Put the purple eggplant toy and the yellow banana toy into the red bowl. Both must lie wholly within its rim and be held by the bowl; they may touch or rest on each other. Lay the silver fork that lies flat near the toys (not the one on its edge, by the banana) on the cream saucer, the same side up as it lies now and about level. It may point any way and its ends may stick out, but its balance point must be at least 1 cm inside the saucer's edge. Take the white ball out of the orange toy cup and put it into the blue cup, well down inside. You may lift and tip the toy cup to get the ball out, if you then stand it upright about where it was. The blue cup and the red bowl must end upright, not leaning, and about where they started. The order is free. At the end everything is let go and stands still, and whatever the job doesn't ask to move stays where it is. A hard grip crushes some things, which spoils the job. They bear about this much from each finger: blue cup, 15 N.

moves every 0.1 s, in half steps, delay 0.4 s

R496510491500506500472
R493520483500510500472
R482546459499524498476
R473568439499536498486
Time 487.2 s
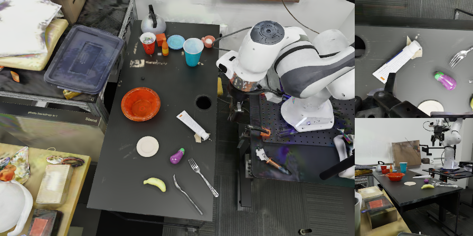C563 R543691354494600500495500400087e658591382

R463592421498548497495
R458604410497556495500
R451610403495560493500
R446610399495560493500
R441608400495560493500
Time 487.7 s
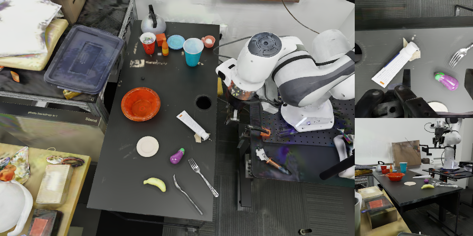C563 R541698347494600502481501402060e651589380

R440610398494560495500
R440610398494560495500
R440610398494560495500
R446598406492552496500
R450588413492546496500
